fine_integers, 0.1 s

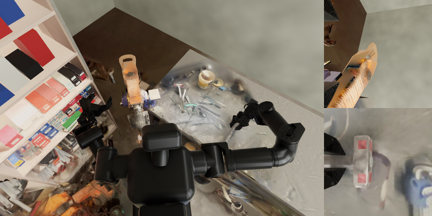R 301 -522 23, 1 4 -100, -63 -78 -3, 24. L 483 334 216, 93 -27 -26, -28 -96 -1, 103. Camera -160 1 1185, 48 -3 -88, -5 -100 0
30072,-52198,2275,-29263,10278,134,2358,48262,33368,21586,23451,-3427,17983,10300

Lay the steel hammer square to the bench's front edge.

30138,-52344,2171,-29271,10279,149,4235,48262,33368,21586,23451,-3427,17983,10300
